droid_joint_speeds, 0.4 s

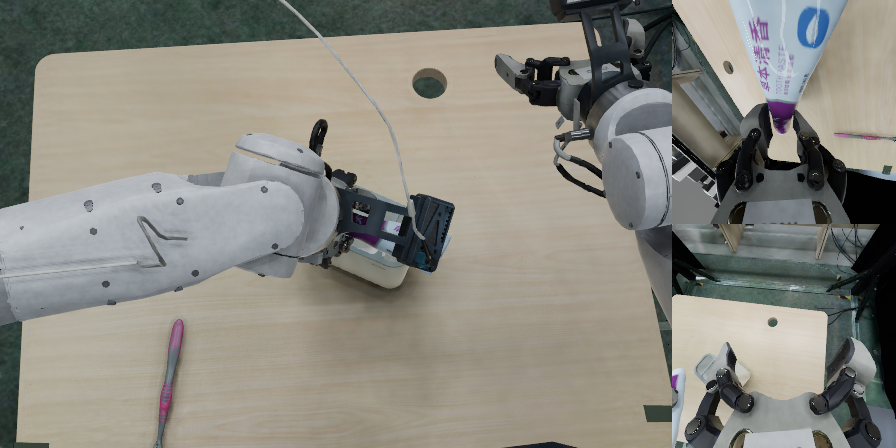R joints -60 -56 75 -113 -58 18 76, 563 -238 297, 82 13 -55, 14 -99 -2, 126. L joints 1 -64 8 -101 33 -29 -52, 421 -16 206, 24 -31 -92, -88 33 -35, 29. Camera 118 20 1057, 33 -2 -94, -7 -100 0

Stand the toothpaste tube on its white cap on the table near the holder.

[0.00, 0.00, 0.00, 0.00, 0.00, 0.00, 0.00, 0.00, 0.30, 0.40, -0.09, -0.17, 0.07, 0.13, 0.56, 1.00]
